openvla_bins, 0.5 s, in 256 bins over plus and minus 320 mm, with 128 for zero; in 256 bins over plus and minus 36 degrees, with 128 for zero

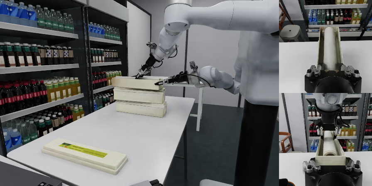R 105 -58 995, -88 18 43, 40 -20 89, 79. L -15 -84 1044, -57 70 42, 41 -19 89, 42. Camera 353, -1 -98 -21

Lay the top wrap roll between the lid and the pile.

128 128 128 128 128 128 114 123 113 107 128 128 128 0
